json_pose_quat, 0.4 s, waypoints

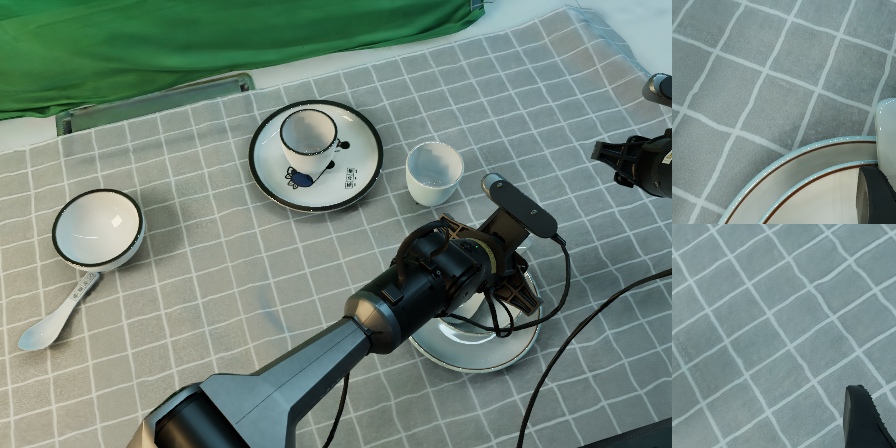R 334 -428 134, 57 -22 -79, -49 -86 -11, 26. L 283 -258 65, 27 -59 -76, -91 -42 1, 14. Camera 11 26 766, 47 -13 -88, -26 -97 0
{"right": {"position": [0.334, -0.428, 0.134], "rotation": [0.030, 0.910, -0.261, 0.322], "gripper": 0.026}, "left": {"position": [0.283, -0.258, 0.065], "rotation": [0.189, 0.792, -0.503, 0.288], "gripper": 0.014}}

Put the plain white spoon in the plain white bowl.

{"right": {"rotation": [0.029, 0.909, -0.261, 0.322]}, "left": {"position": [0.285, -0.259, 0.070], "rotation": [0.193, 0.791, -0.502, 0.293], "gripper": 0.000}}
